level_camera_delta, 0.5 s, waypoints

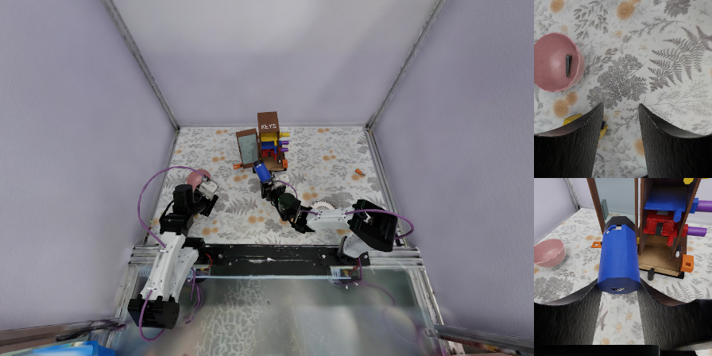R -17 772 442, -42 2 91, 91 10 41, 46. L -266 834 383, 30 62 72, 83 21 -52, 45. Camera 957, -2 86 51, 100 2 0

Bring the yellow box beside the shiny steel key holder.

R513478537517542494454 L454506501490441490501
